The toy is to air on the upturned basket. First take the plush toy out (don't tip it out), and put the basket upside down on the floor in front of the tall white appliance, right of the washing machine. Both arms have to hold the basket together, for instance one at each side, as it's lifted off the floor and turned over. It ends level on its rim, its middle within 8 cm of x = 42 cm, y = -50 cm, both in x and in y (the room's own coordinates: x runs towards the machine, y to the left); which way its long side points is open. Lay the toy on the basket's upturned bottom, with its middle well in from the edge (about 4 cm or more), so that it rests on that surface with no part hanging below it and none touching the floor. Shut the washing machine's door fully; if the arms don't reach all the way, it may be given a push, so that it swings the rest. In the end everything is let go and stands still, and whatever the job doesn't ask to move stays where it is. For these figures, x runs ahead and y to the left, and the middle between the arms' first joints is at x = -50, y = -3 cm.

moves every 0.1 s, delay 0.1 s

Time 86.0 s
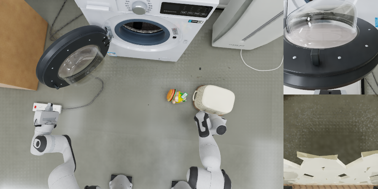C583 R635850258510592539596502472079e583733168 L355754270518503598499600497000e428708147

R512517550 L463509540
R512517550502500498500 L465509542
R511518550 L471509545
R511518550502500498500 L476510546
R512518550502501498500 L484510549
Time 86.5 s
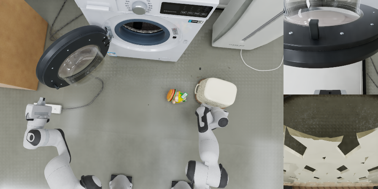C583 R640850273511590542596502472079e583742173 L344753279517502598500600498000e421716156

R512518550502501497500 L489511550
R509519538 L495511553
R506519527 L501511555
R498509507 L505511551
R491497491 L507512547
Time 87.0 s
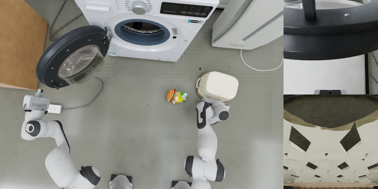C583 R643851283513589544596500472079e584749176 L342753293518501598500600499000e417726163

R486485479500501500500 L508512543
R485485479 L506512533
R478478478500501501500 L510512529
R472473480501501501500 L514512525
R468470480502501501500 L518512524
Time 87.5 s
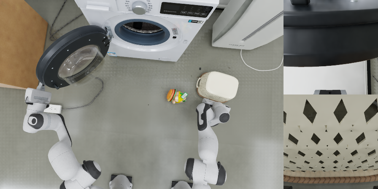C583 R641843279513589544595501470079e582742173 L344753301518500598500600500000e417731168

R465467484502502501500 L523512520
R463466487502503501500 L527512517
R464465490502504502500 L529512513500502500500
R472476492501503501500 L524511509
R472477493502504501500 L524511498
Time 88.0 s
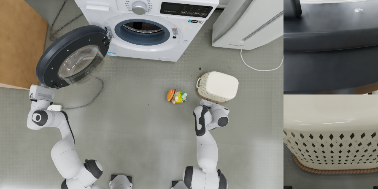C583 R630828276512587548595504469079e576730167 L350754305519501598501600499000e418731169

R471478494502504500500 L527510490500502501500
R472479495502505500500 L528510485500503502500
R465479495503505500500 L534509479501504501500
R460480495505506501500 L539509475501505501500
R456488494506507501500 L543509472501505501500
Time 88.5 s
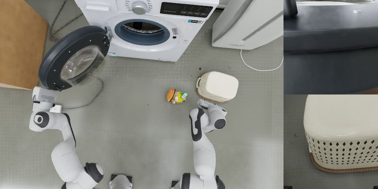C583 R620818276513585552593508464079e571723161 L355754300521502598500600498000e421725165

R455495493506507502500 L546508471501505501500
R456504492507508502500 L547508470501505501500
R457509492507508502500 L548508471501506501500
R457512493508509503500 L548508472502506501500
R456513494508509503500 L547508472502506501500
